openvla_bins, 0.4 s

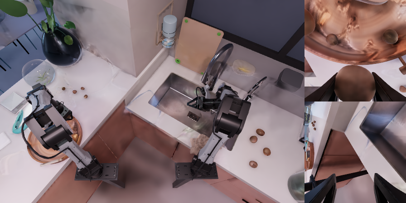R 227 19 1019, -78 5 62, 62 21 76, 55. L -460 79 966, 11 42 90, -80 -49 34, 44. Camera 968, 1 -49 -87

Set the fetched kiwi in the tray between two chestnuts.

168 149 127 128 146 102 143 126 144 157 128 126 127 0
